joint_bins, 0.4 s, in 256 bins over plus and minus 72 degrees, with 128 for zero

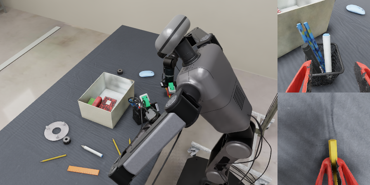R joints 1 117 -37 -33 -75 -41, 191 -254 23, -12 17 -98, 84 54 -1, 7. L joints 13 134 -16 103 75 -65, 234 55 182, 56 -68 -47, -70 -70 17, 42. Camera -111 867 1127, 31 -66 -69, -91 -42 0

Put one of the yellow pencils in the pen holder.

141 117 146 120 158 172 0 94 110 118 63 94 191 120
